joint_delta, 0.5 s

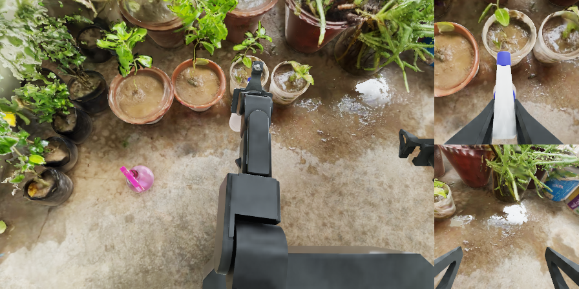R joints -5 8 0 -85 -1 0 33, 605 -272 312, 84 -9 -54, -2 -99 13, 99. L joints 36 -2 -10 41 6 -1 -43, 727 179 248, 56 -4 -83, -11 -99 -3, 23. Torso joints 300. Base. Camera 380 291 950, 28 -3 -96, 1 -100 3

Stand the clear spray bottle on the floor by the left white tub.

R500500500500500500500499 L511511499473502498519477 B500500500
